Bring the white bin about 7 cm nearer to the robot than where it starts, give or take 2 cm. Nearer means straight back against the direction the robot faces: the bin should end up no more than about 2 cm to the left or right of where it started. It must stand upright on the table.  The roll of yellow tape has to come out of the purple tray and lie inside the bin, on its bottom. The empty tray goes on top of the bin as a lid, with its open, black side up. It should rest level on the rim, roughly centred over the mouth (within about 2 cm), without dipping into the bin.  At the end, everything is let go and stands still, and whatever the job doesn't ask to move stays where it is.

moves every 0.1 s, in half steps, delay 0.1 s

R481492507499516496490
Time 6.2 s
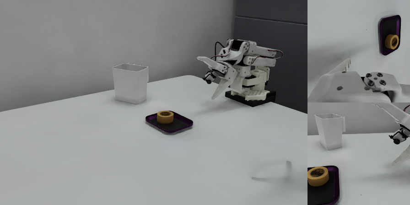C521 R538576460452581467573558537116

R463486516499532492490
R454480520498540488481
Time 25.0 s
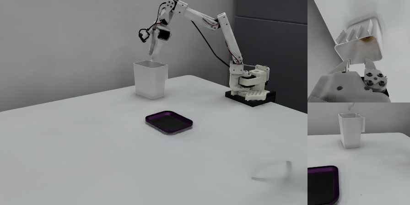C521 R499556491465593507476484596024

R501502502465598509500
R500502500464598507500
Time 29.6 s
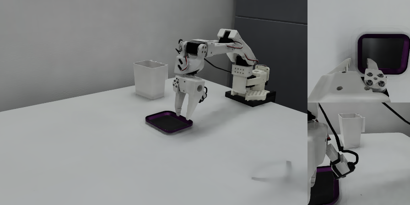C521 R518578428490599490561498420029

hold
R500522500501500497500
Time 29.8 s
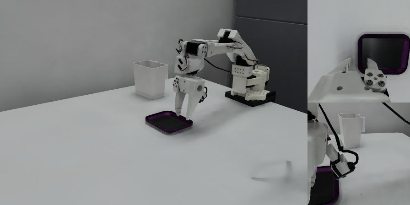C521 R518578428490599489561498420029

R499544498503498497500
R499546498
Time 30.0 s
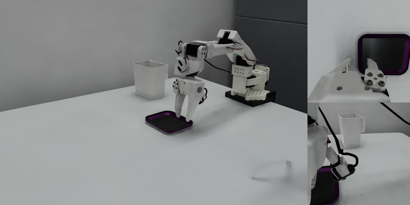C521 R518580428490599490561498420029

R500540500
R498522501502500499471
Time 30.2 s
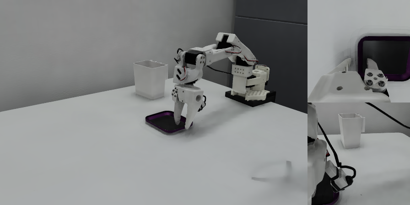C521 R518584427491599490561498421029

R501510504503500497471
R501510504503500497483
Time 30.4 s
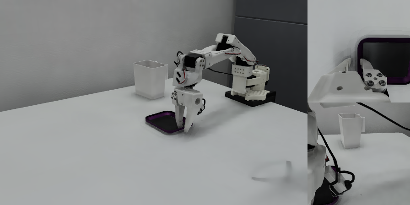C521 R517586427490599490561498421011

R503508503
R504508505
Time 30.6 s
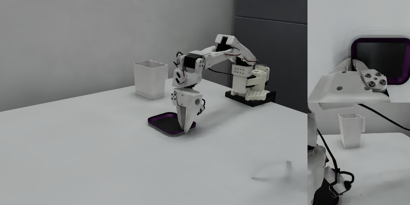C521 R517586427490599490561498420004

R504508505
R503484503
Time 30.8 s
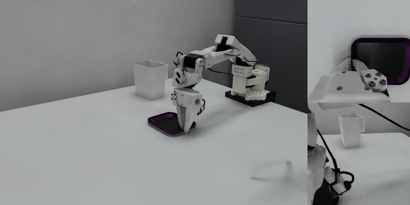C521 R517586427490599490561498420004

R503464503
R500448500497500503498
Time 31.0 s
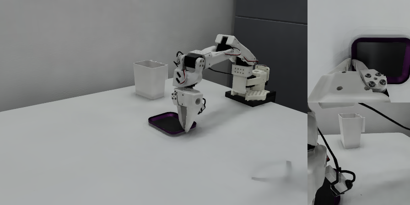C521 R519585428493600493561499421002

R494442496491500510500
R493456494491500510500
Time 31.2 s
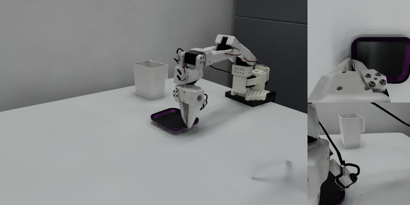C521 R519582429494600494561499420002

R497480497495500504500
R497488499
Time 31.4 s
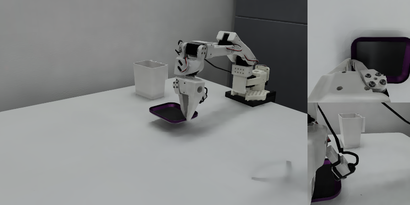C521 R519579428491599491561498421002

R497490497
R497492497
